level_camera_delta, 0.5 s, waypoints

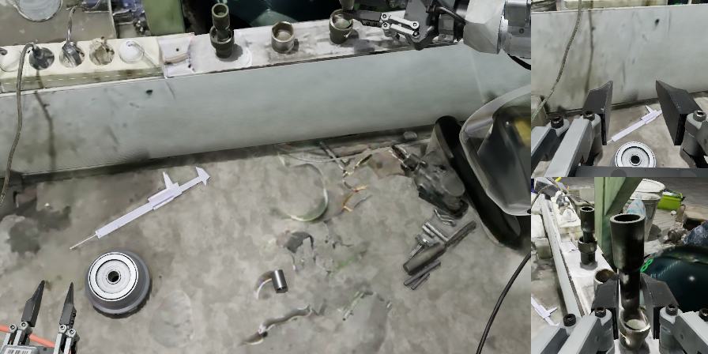R 116 830 565, -90 28 32, 29 -14 95, 19. L -270 912 191, 8 21 97, 100 -1 -8, 36. Camera 1201, 0 93 36, 100 0 0

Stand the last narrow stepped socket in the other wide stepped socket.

R498506515487503515481 L500500500500500500501
